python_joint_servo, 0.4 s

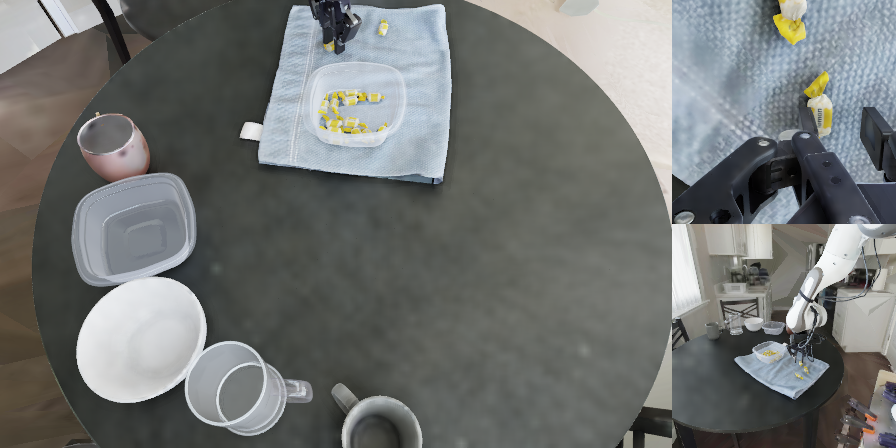R joints 1 25 -12 -133 15 158 30, 507 -106 31, 1 0 -100, 80 61 1, 33. Camera 1219 -107 655, -45 0 -89, 1 100 0
arm.servo_j([0.025, 0.436, -0.202, -2.326, 0.270, 2.753, 0.526])
arm.gripper.move(0.033)

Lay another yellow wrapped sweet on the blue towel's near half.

arm.servo_j([0.127, 0.316, -0.309, -2.244, 0.187, 2.545, 0.789])
